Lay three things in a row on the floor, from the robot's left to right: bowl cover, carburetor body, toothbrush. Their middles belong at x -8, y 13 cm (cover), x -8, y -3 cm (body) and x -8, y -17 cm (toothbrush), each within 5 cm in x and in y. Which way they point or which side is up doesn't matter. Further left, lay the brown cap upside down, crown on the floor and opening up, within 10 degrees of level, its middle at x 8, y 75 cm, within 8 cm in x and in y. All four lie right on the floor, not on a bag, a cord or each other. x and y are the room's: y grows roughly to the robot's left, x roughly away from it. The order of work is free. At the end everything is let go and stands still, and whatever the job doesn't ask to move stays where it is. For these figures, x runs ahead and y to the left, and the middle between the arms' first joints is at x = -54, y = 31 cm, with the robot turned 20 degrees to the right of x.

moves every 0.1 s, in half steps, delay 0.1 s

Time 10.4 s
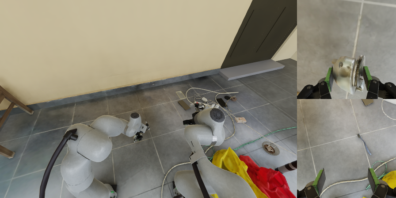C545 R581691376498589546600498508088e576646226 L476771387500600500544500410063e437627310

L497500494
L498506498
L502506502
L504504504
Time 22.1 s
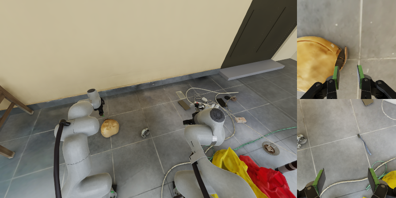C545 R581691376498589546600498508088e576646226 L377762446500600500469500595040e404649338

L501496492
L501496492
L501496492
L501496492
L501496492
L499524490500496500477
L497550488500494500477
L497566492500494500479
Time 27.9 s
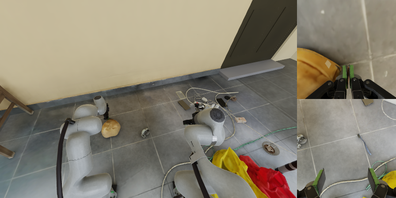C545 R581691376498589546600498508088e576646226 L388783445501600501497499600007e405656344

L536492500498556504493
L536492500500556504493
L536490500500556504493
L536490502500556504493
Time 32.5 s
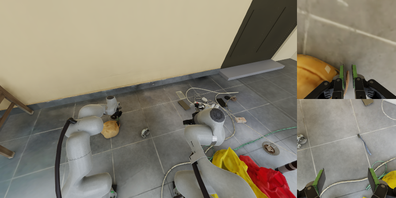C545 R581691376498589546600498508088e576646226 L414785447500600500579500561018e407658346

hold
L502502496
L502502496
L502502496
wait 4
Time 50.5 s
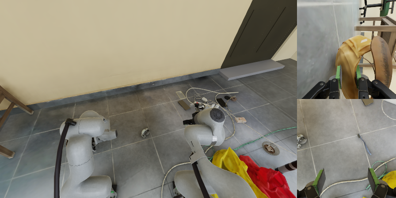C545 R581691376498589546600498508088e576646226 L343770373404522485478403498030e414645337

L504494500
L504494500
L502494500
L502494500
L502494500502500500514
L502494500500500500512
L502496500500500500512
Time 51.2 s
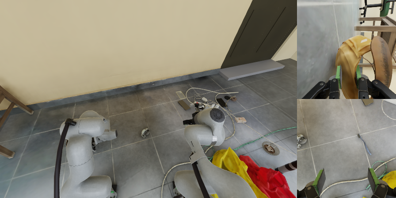C545 R581691376498589546600498508088e576646226 L343770373404522486478403497033e414645337

L502498500500500500506
L502500498
hold
hold
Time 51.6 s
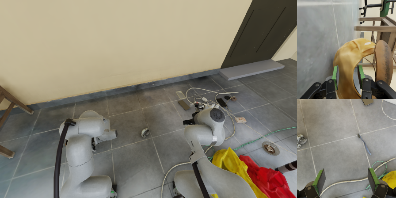C545 R581691376498589546600498508088e576646226 L343770373404522486478403497042e414644336

hold
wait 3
L512514501501498494500
L522526504501498488500
L536528506501498486500
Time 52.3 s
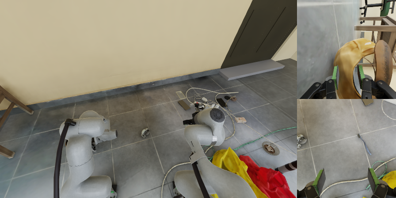C545 R581691376498589546600498508088e576646226 L344770373404524486477403497042e415644336

L546524503501498488500
L554516501501496492500
L558508502500496496500
L560502502
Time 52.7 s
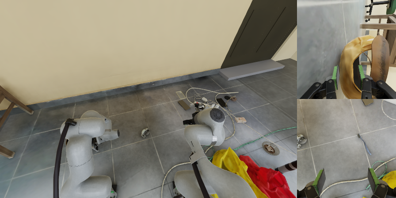C545 R581691376498589546600498508088e576646226 L350774375405529488471404497042e416644336

L560494502
L568468503500494502500
L574446505500494502500
L586418508500494502500
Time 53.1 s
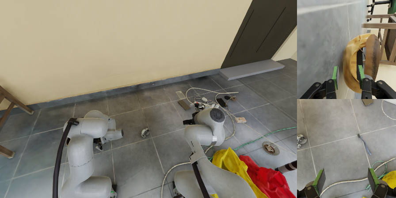C545 R581691376498589546600498508088e576646226 L360774376405530488470405496042e419643336

L592400509
L566420503496496500500
L537448496494496499500
L509476487494494499500
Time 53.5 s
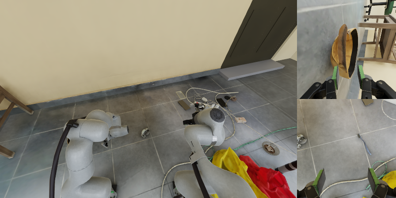C545 R581691376498589546600498508088e576646226 L373761380405529489471404494042e424638330

L496494481492494499500
L496502483492494499500
L495502485492494499500
L497500492494494499500
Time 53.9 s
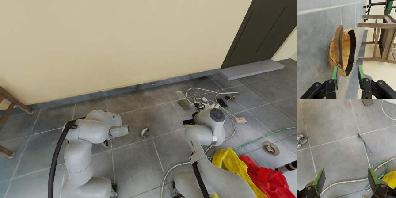C545 R581691376498589546600498508088e576646226 L373760378405529488471404495042e425636328

L496500498496496498500
hold
L498502504
L501500506
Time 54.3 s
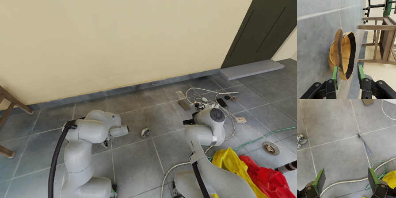C545 R581691376498589546600498508088e576646226 L373760376405529486471404496042e424636328

L503500508
L503502506
L504502504
L502504502
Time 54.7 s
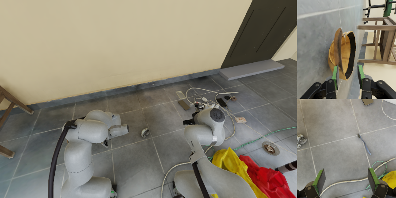C545 R581691376498589546600498508088e576646226 L373760377405529486471404496042e424636328

L502504500
L502504500
R506502501500504500500e496498502 L502504500
R520510502498512504500e485492507
R544522502495528506500e468484515
R574540503491546509500e447472527
R604558500489564513500e429460543
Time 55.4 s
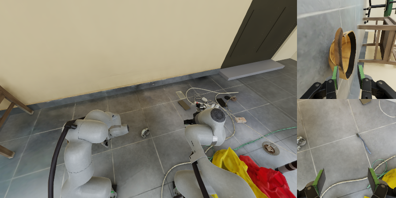C545 R585692375500589545600501498088e572644228 L373760377406530486471405496042e424636328

R631576495486578517500e415448562
R654590485486592519500e408440579
R668600470486604521500e408434597
R678610449486614525500e414432614
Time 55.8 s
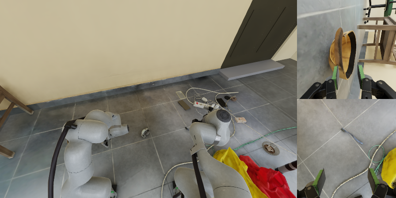C545 R606702372509592537589509455088e561639236 L373760377406530486470405496042e424636328

R680616427487622525500e427432629
R678622403489628527500e444434639
R669626380491634527500e464438645
R653630358493636529500e486442645
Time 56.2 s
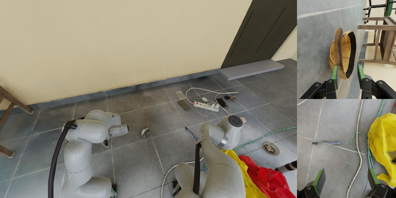C545 R631716360516596524549513414088e551631250 L373760377406530486470405496042e424636328

R634630340493638527500e508448643
R611630328495636528500e529454633
R588626324497634526500e548460621
R564622323498630524500e562468605
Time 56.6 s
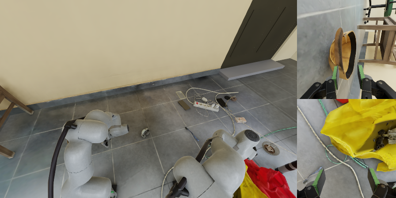C545 R654737331513599508470511405088e552623271 L373760377406530486470405496042e424636328

R541614329498622522500e570474587
R520606341498614518500e574480570
R504594358498602516500e573486553
R492582379501590514500e567490539
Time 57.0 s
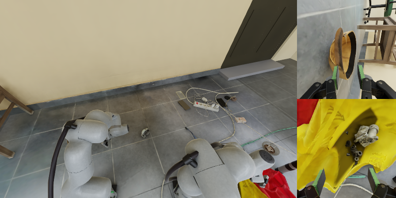C545 R659750307505600501424505435088e559620282 L373760377406530486470405496042e424636328

R484568402501576512500e558494528
R483554428501560508500e546496519
R484540456500540504500e533498511
R490526481500524502500e519498508
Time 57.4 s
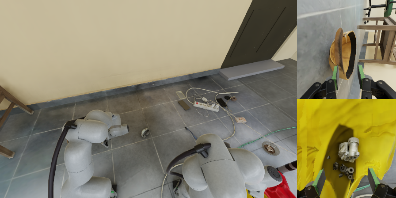C545 R658759290499600499406499467088e567619286 L373760377406530486470405496042e424636328

R492516497500512500500
R494510501500508500500
R494508503
R494508501
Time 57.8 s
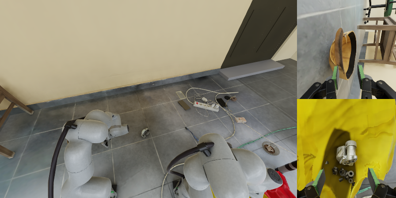C545 R657761289498600499404498473088e569619286 L373760377406530486470405496042e424637328

R494508501
R494508499
R496508500
R498506500
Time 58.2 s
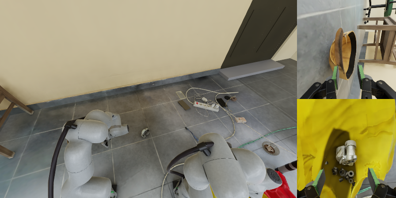C545 R657761289498600499403498475088e569619287 L373760377406530486470405496042e424637328

hold
hold
hold
hold
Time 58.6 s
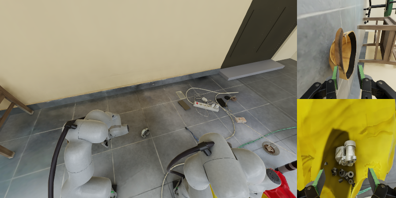C545 R656762289498600499403498475088e570619287 L373760377406530486470405496042e424637328

hold
R502528502
R502556504500500498500
R500556504
R498566504
R499562506502502502500
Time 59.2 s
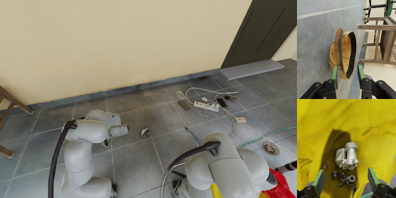C545 R657768289500600499403500475088e576619287 L373760377406530486470405496042e424637328

R501556506
R501550506
R503538506
R505530507
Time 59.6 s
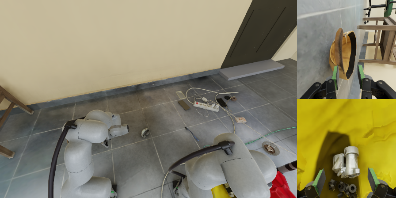C545 R656776289499600500403499477088e586620287 L373760377406530486470405496042e424637328

R507522507
R509518507500498500500
R509514507
R509516507
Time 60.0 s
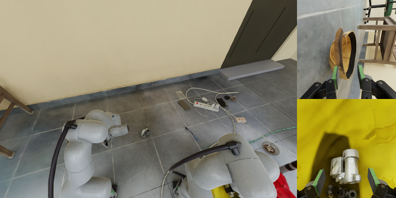C545 R656780289499600500403499477088e592621287 L373760377406530486470405496042e424637328

R507516507
R507518507
R507514507
R509508507
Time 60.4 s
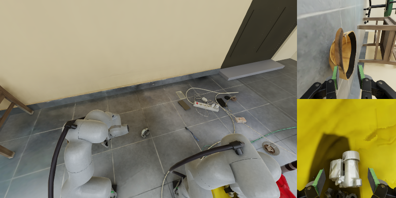C545 R656782289499600500403499477088e595622288 L373760377406530486470405496042e424637328

R509504507
R509500507
R509498507500498500460
R507498507500498500460
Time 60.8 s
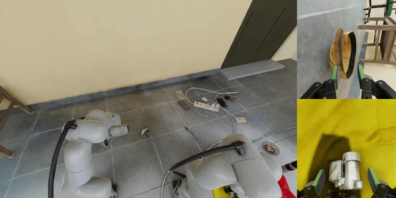C545 R656783289499600500403499477086e596622288 L373760377406530486470405496042e424637328

R506500505500498500460
R502500502500500500460
R500502498500500500460
R500502498500500500460
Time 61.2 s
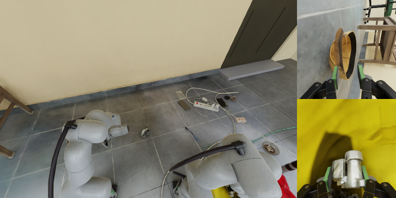C545 R657783290500600500403500477061e596622288 L373760377406530486470405496042e424637328

R500502498500500500460
hold
hold
hold
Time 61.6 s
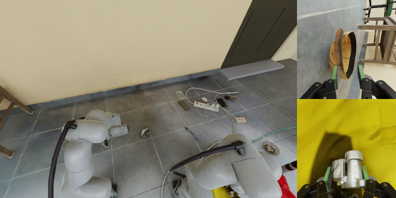C545 R657783290500600500403500477061e596622288 L373760377406530486470405496042e424637328

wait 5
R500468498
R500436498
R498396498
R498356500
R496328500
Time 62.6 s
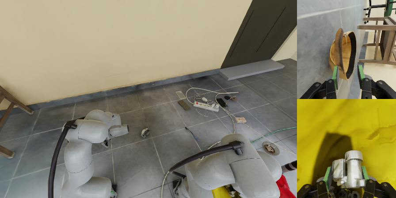C545 R658779290497600500403497477058e591621288 L373760377406530486470405496042e424637328

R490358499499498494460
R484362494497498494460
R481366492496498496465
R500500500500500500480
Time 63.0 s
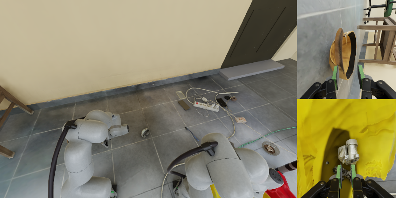C545 R659760291498600502403499477014e572619287 L373760377406530486470405496042e424637328

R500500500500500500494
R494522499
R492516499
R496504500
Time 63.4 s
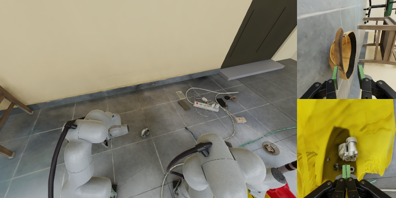C545 R659758292498600502403499477000e568619286 L373760377406530486470405496042e424637328

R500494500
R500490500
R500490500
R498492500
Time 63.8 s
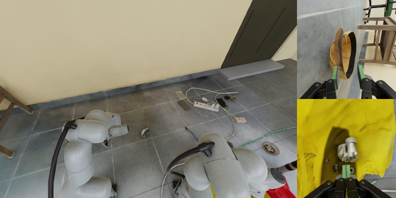C545 R659759292497600502403498477000e570619286 L373760377406530486470405496042e424637328

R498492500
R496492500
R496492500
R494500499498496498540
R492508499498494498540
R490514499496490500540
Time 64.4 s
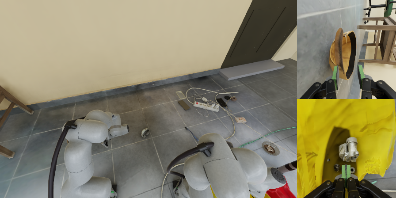C545 R660758292498600502403499477008e569619286 L373760377406530486471405496042e424637328

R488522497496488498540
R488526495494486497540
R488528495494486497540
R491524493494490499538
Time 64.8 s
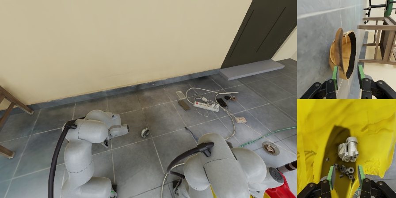C545 R659760292499600502404500472062e569619286 L373760377406530486471405496042e424637328

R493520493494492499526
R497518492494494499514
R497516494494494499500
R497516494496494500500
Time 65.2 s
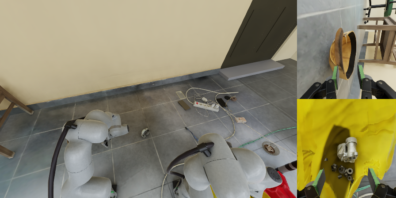C545 R659760292499600502404500471088e569619286 L373760377406530486471405496042e424637328

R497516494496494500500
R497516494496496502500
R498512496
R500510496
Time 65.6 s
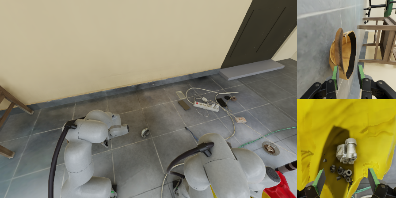C545 R658761292500600500405500469088e570619286 L373760377406530486471405496042e424637328

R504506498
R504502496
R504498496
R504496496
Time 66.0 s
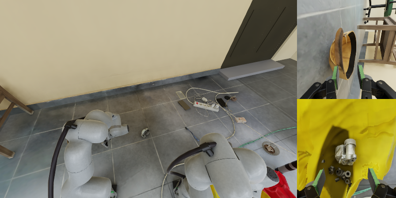C545 R657763292499600500405499468088e571619287 L373760377406530486471405496042e424637328

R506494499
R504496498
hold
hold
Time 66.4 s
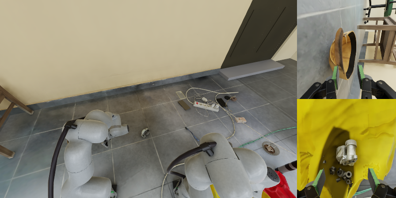C545 R658762291500600500405499469088e571619287 L373760377406530486471405496042e424637328

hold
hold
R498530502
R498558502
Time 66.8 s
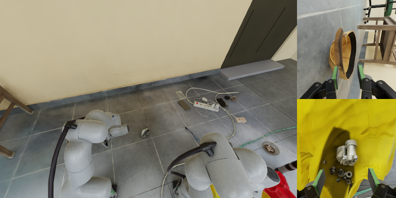C545 R658763291499600499405499469088e573619287 L373760377406530486471405496042e424637328

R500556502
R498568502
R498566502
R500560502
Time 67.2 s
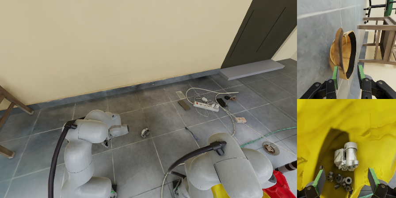C545 R658771291498600499405498469088e582619287 L373760377406530486471405496042e424637328

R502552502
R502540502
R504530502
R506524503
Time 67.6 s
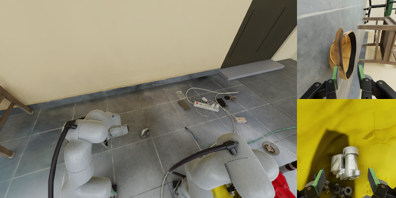C545 R657778291497600499405497469088e591621288 L373760377406530486471405496042e424637328

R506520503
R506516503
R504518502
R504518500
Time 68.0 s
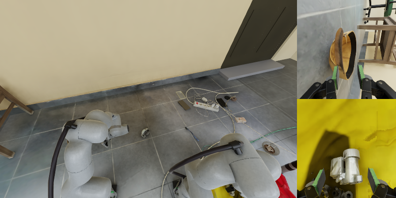C545 R658781291497600499405497469088e595622288 L373760377406530486471405496042e424637328

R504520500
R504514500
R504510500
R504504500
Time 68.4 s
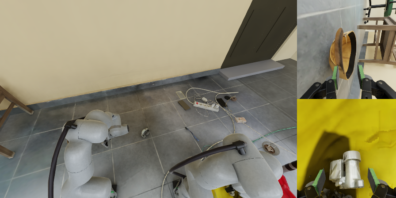C545 R658783291497600499405497469088e597622288 L373760377406530486471405496042e424637328

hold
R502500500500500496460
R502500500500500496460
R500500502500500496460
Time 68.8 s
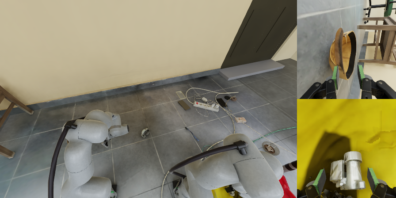C545 R658783291498600499405498469078e598623288 L373760377406530486471405496042e424637328

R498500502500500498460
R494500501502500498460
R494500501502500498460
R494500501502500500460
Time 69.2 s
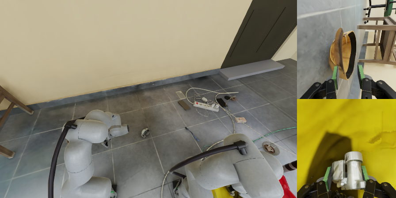C545 R659783291499600499405499469061e598623288 L373760377406530486471405496042e424637328

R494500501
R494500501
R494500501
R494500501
